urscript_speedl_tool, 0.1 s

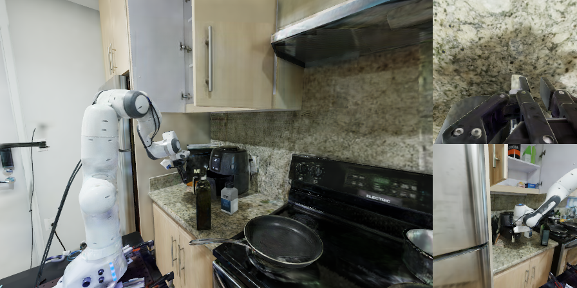R -213 415 1135, 24 96 11, -48 1 88, 20. Camera 544, 0 14 99, 100 0 0

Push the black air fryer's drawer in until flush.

speedl(in_tool([-0.058, -0.053, 0.025, -0.03, 0.03, -0.11]), a=5)
rq_move(198)
